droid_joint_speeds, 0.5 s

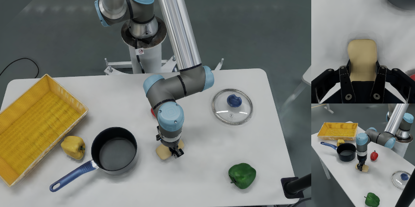R joints 140 -124 -94 -52 91 79, 518 406 22, 0 0 -100, -50 -87 0, 53. Camera 810 540 996, -40 -25 -88, -47 88 -4

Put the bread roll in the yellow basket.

[-0.07, 0.28, 0.15, -0.43, 0.00, -0.07, 0.84]
